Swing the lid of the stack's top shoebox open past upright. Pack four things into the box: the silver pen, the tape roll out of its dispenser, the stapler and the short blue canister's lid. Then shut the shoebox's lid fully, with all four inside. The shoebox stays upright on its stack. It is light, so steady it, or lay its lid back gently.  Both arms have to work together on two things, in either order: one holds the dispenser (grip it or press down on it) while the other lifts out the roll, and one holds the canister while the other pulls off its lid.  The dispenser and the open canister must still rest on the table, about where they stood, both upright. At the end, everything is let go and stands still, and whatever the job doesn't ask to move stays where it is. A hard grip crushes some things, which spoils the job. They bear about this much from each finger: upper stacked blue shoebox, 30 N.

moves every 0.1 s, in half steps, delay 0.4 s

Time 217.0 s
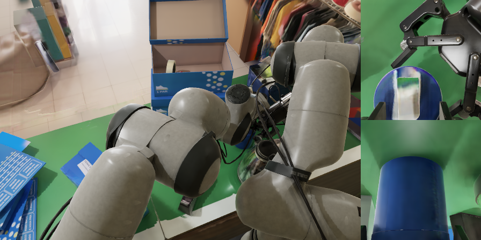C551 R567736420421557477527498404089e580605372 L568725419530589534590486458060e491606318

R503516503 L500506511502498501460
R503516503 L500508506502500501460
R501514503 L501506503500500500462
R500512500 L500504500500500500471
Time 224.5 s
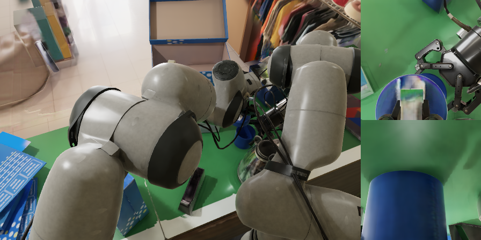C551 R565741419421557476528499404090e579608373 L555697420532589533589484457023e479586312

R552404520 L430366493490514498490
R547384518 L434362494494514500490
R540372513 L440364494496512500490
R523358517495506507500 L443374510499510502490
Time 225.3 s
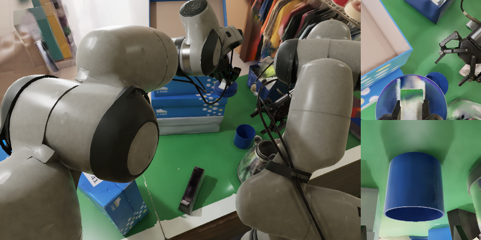C551 R576723424422559477528500404090e581600369 L537661425536590524584480449023e464573305

R495394526490516509500 L460494588510506512490
R493396529489518511500 L459502596510508512490
R492394533489520511500 L457504601510508512490
R487394540489522513500 L462518601508508512490
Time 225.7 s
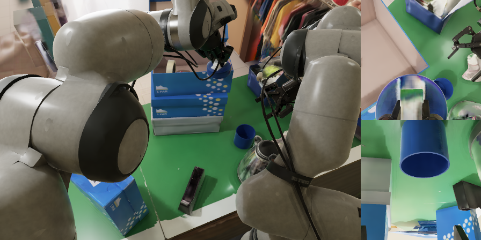C551 R576704428420556480522496403090e581592364 L530648432536589527583483446023e462573306

R484392547486524514500 L464530600509506510490
R483396549485524516500 L470540596507506509490
R483400558485526518500 L483554579505504508490
R480404563482528519500 L496562562503504508490
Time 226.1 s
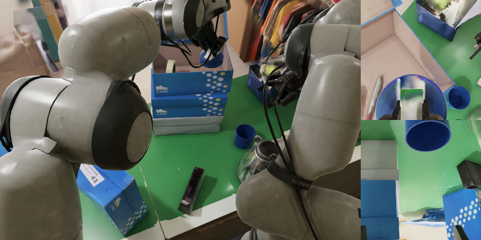C551 R576691432417554482515491402090e581587361 L525648444534589529581488443023e462580312

R480408565482528519500 L504564551503504508490
R478414571481528521500 L510566540503502508490
R475416576480528525500 L514566535503502508490
R475420576480528525500 L514564531504500506490
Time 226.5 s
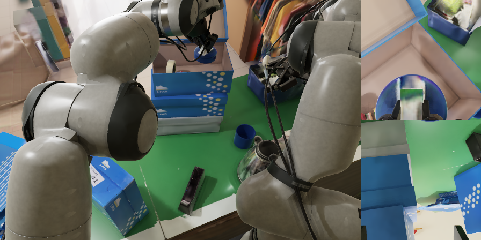C551 R573679439413549488504483401090e581585360 L522655455533589530580490441023e463589320

R478424580479526526500 L511564532506500507490
R479430584481524527500 L511564534506500507490
R480436587480524529500 L510564536506500507490
R483442590480522531500 L510564536508498507490
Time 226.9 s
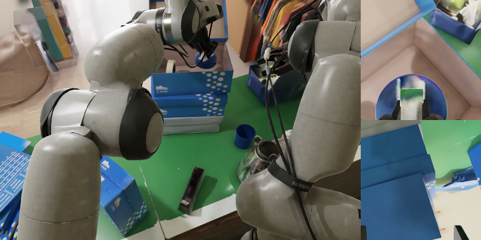C551 R569668449409542497491473404090e582585360 L525665458533590529579490440023e465598325

R484448594480520531500 L511566538509498505490
R487450596480520531500 L512564537509498505490
R488454598480520531500 L508544531509498505490
R489458603480520531500 L501524526508498507490
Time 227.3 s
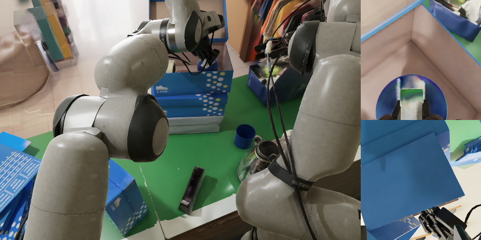C551 R565659461406533505482463409090e582588361 L527675460533590528579490440023e467605328

R492462602482520532500 L498506523508500507490
R486466604480520529500 L493500519506500507523
R485468601480520529500 L492502514506498507523
R485470597484520526500 L491502512504500506523
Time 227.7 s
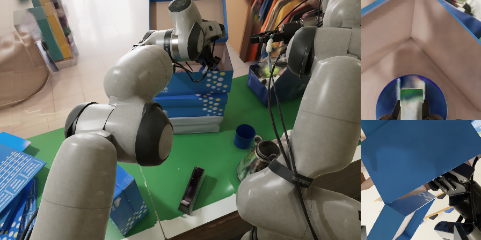C551 R562653473403522512479450416090e584593364 L529683462534590529579490440023e468612330

R490472577487516523500 L495502509504498506515
R486478561491512518500 L498502506503498503507
R482482547495510513500
R481484540496508511500
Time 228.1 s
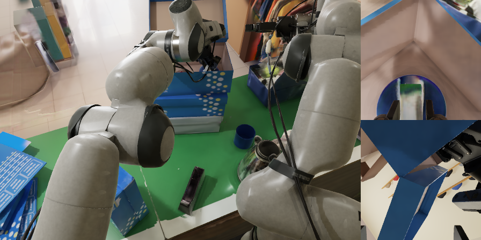C551 R558650486403513519477440424090e584599368 L528683464533590530579492439039e469614330

R478486535498506510500
R482488532499506508500
R485488529499506508500
R488488527499506508500
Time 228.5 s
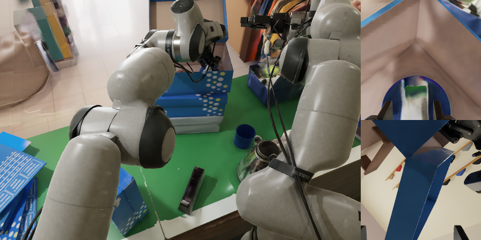C551 R554649492403510523477435428090e584602369 L528683464531590531579494439046e469614330

R488488525499506508500
R488488525499506508500
R493490525499506508500
R497490520499504508500
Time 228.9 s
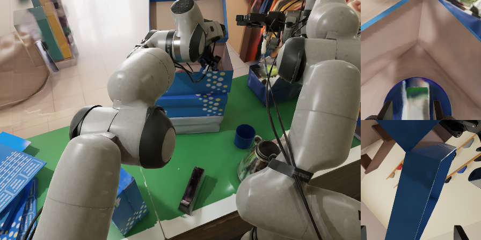C551 R551648494403509524476434429090e582603370 L528683465531590532580494440046e469614330

R502490518501504509500
R504490517502504507500
R504490517502504507500
R504488517502504507500
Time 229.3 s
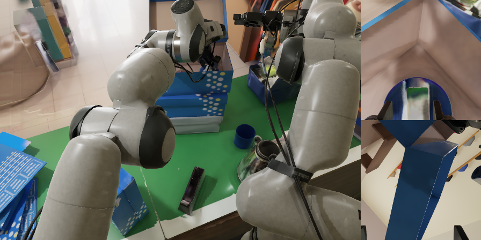C551 R549648495403509524476433429090e582603370 L528683465531590532580494440046e469614330

R503490514502504507500
R505494510
R504496506
R506498502
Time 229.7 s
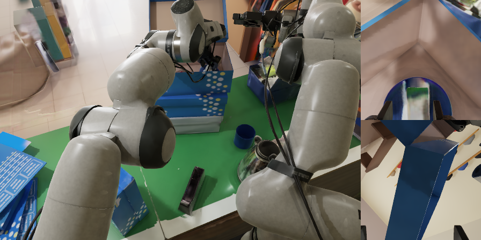C551 R549648496404508525476433429090e582603371 L528683465531590532580494440046e469614330

R504498500
hold
hold
hold
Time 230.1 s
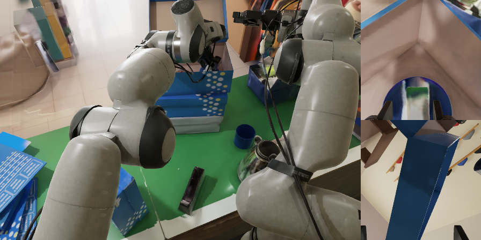C551 R549647498404505526477433429090e582604371 L528683465531590532580494440046e469614330

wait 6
R485502501 L493470491
R470502506 L487442484
R460504509 L480424480
R453506512 L476412474
R450508513 L476410467
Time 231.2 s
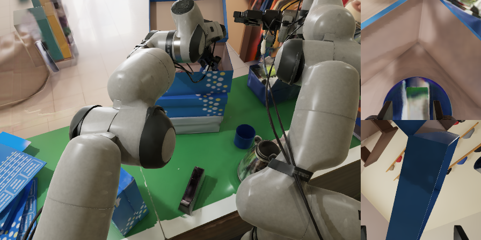C551 R549647498404505527477433429090e582605371 L528683465531590532580494440046e469612330

R452508514 L478418462494502500500
R452508514 L476422455492502499500
R454508515 L476422450492502499500
R456508513 L477430448493502497500
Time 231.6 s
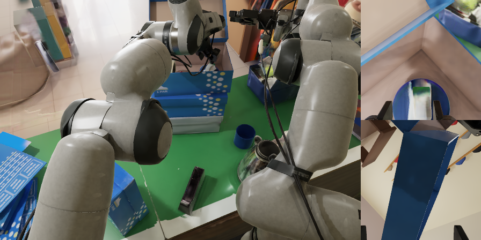C551 R543647499403505526478433429090e580605372 L525670464530589535580496440046e467605328

R471500502510500495495 L469440435493502497500
R484492492522498493495 L464452420493502497500
R495488485529496492500 L463464416493502497500
R502482477534496489500 L459476410495504496500
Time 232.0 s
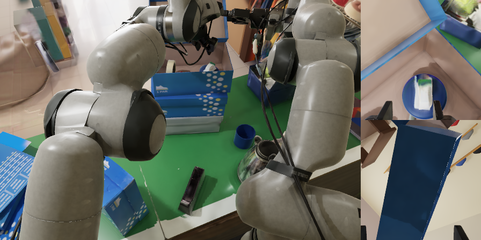C551 R536647501403505525478433429090e578605372 L521657461529589535580497440046e465594323

R501478468536494490500 L457486405498504495500
R503476463536492490500 L456496406498504495500
R504478455538490489495 L453498403500504496506
R506478451538490489495 L454498401500504496506
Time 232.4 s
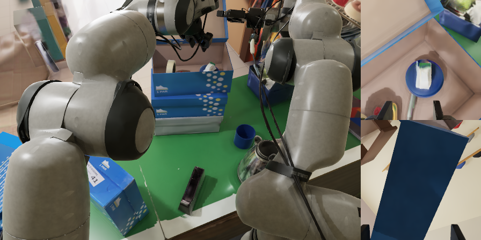C551 R534646501403505525477441422084e577604372 L515650452528590533581496442046e461583316

R505482448537490488500 L456496406500506496500
R503484446537490488500 L456494406500504496500
R504484444539490487500 L456492408501504496500
R504484444537490488500 L458490414501504496500
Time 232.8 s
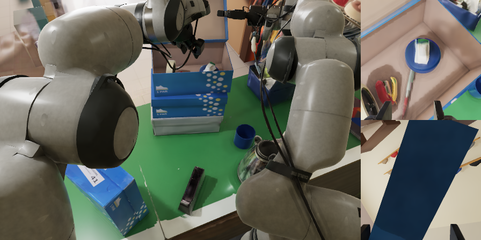C551 R535643499403504523478456413079e577602371 L507650440529590532581495442052e456572305

R503484441538490489500 L458490414501504496500
R503484441538488489500 L458490414504504495500
R503484441537490488500 L460488419504504495500
R503484441536488490500 L458488418504504495506
